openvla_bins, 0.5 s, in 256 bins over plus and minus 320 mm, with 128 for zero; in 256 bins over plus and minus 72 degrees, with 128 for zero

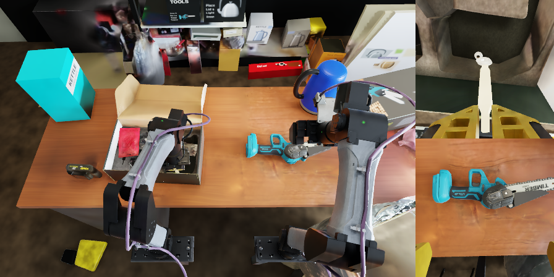R 306 -10 708, 2 5 100, 100 2 -2, 93. L -110 100 856, -1 52 85, 100 -5 4, 6. Camera 923, -2 -49 -87

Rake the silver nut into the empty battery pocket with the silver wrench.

128 128 128 128 128 128 255 128 128 128 128 128 128 0
